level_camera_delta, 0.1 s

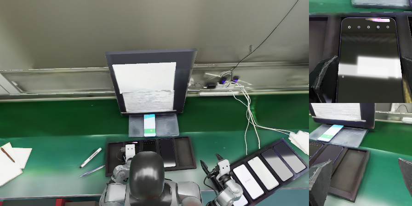R 253 915 284, -40 26 88, 91 7 40, 80. L -142 1057 365, -6 68 73, 100 0 8, 75. Camera 1086, -1 83 56, 100 2 0

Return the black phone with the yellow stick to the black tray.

L500500500500500500464
